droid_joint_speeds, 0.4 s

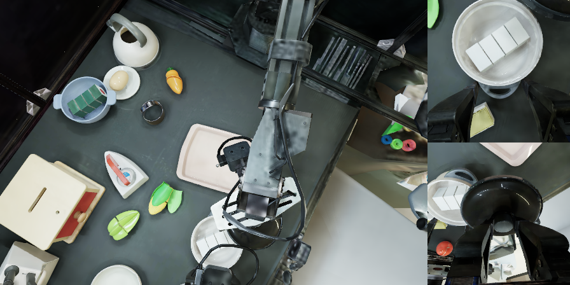R joints 17 18 -4 8 64 148, -182 -11 128, -18 14 -97, -67 -74 1, 24. L joints -42 8 36 47 40 -99, -167 130 47, 19 -50 -84, -93 -37 1, 61. Camera -101 10 698, 11 -20 -97, -87 -49 0

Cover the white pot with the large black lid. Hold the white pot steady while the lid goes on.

[-0.03, 0.09, -0.09, -0.01, 0.01, 0.04, 0.74, 0.00, 0.00, 0.00, 0.00, 0.00, 0.00, 0.20]
